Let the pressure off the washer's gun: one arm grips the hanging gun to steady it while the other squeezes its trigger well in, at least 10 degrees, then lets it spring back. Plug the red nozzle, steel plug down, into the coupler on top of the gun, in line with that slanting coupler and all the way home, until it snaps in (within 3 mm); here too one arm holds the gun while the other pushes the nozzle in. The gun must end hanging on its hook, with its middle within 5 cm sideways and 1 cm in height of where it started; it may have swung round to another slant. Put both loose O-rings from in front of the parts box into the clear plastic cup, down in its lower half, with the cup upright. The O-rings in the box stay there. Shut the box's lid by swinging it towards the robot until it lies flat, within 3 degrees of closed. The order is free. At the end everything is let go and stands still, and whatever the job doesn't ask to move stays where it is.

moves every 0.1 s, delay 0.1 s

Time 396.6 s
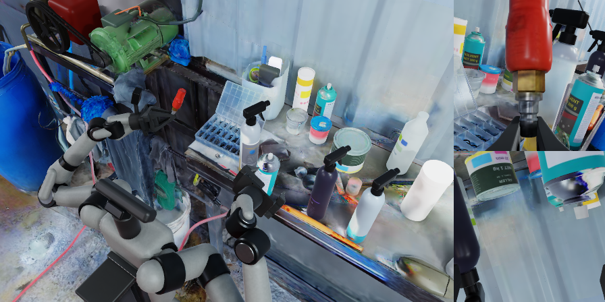C549 R524716407552537577428470563089e515764319 L454722475598480500495476403010e347782440

Re500500500
R501498501e501500501
R503497502501499501500e502499502
R505496504502499503500e504499503
R506492504504499503500e505499504
R507488505505499503500e506498505
R507486506505498503500e507497506
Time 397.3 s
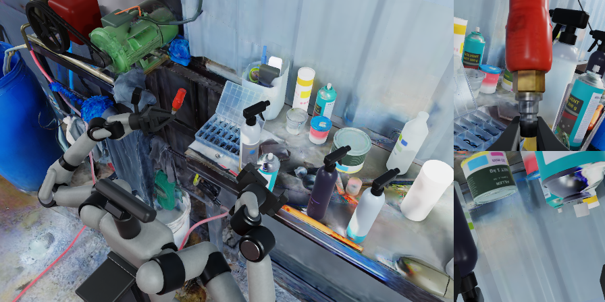C549 R527715409549538578429466561089e516763320 L454722475598480500495476403010e347782440

R508485507505497504500e508496507
R508483508507497504500e509495508
R509480508508497505500e509495509
R507478510507497505500e510493510
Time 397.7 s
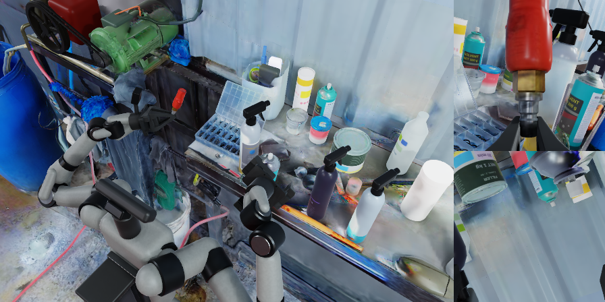C549 R530710413543536583429457556089e520761323 L454722475598480500495476403010e347782440

R506477512507496505500e511491511
R505474512508495504500e511491512
R504473513508494505500e511490513
R501472514508494505500e511488513
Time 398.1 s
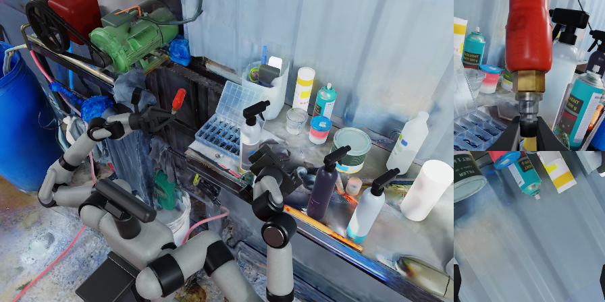C549 R532703419535533588429448548089e524757328 L454722475598480500495476403010e347782440

R498470515508494505500e510486514
R495469516508493505500e510485514
R492469518507492505500e509483515
R489468519507492504500e508481515
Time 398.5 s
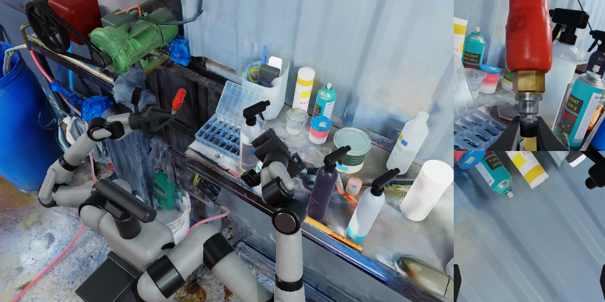C549 R531694426523529593430439537089e528752333 L454722475598480500495476403010e347782440

R485468520507491503500e507479515
R480468521506491503500e506477515
R476469522505491503500e505475515
R472470522504491502500e503474515
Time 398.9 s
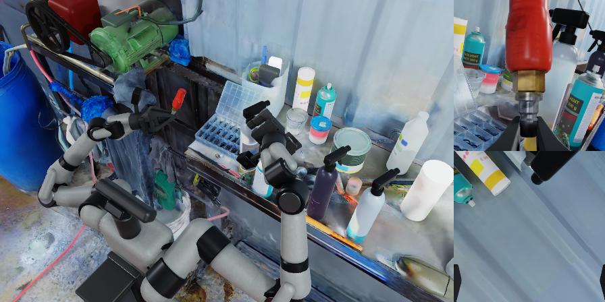C549 R524685436510526596430433525089e530743339 L454722475598480500495476403010e347782440

R467471521504491501500e501473514
R464474521503491500500e499472513
R460477521502491499500e497471513
R457481521501491499500e495470512
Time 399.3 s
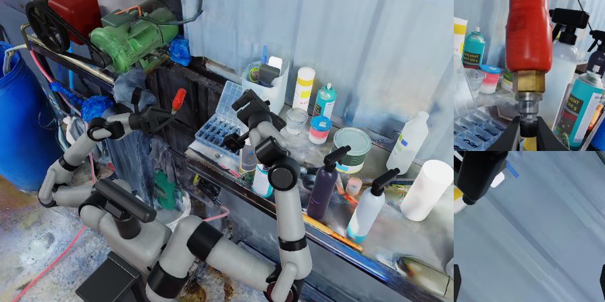C549 R511678446497525597429431516089e530733344 L454722475598480500495476403010e347782440

R454483520501491498500e492470510
R453487518500492497500e490469509
R453491517499493496500e488470508
R452495516499494496500e486471506
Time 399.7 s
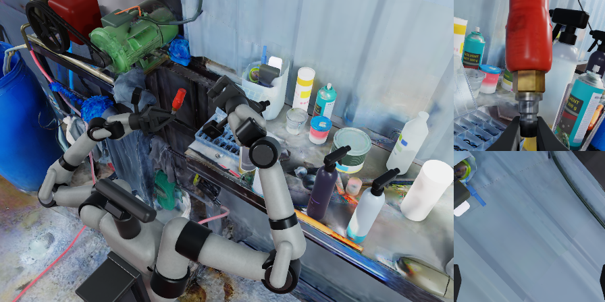C549 R494676454487528595426434510089e526721348 L454722475598480500495476403010e347782440

R452500514499495495500e485472505
R454504512499495494500e484473503
R456509511498496493500e482474502
R459512510497497493500e481475501
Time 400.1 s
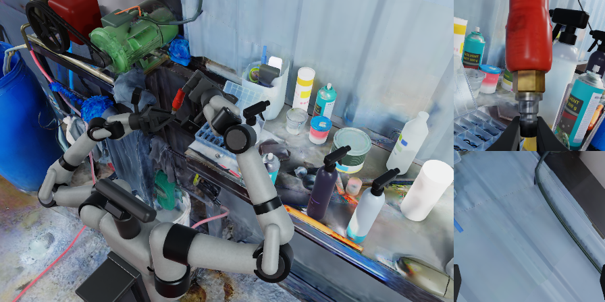C549 R477680460483534593422439508089e520711349 L454722475598480500495476403010e347782440

R462513508498497493500e480477500
R466515507498498493500e480479499
R472517507498499493500e480481498
R475517505498499493500e480482497
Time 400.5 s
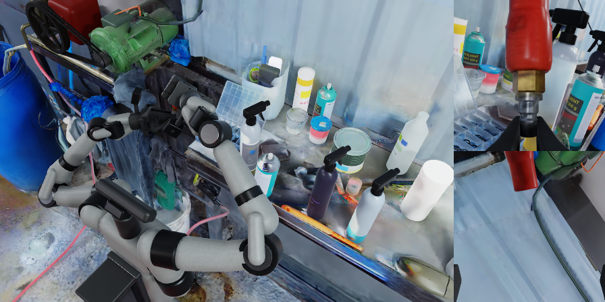C549 R464688463484541590416447510089e513703348 L454722475598480500495476403010e347782440

R480517504499500493500e481484496
R484516504499501493500e482486496
R487516503499501493500e483488496
R489515502499500494500e485490496
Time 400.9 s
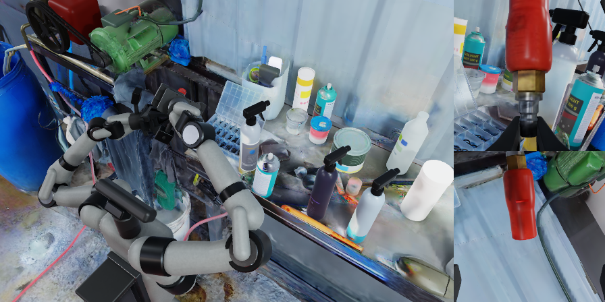C549 R458697465489546588412455513089e506698347 L454722475598480500495476403010e347782440

R493512502500501495500e486492496
R496511502500501495500e488493496
R496509501500501496500e489494497
R497506501500500497500e491495497
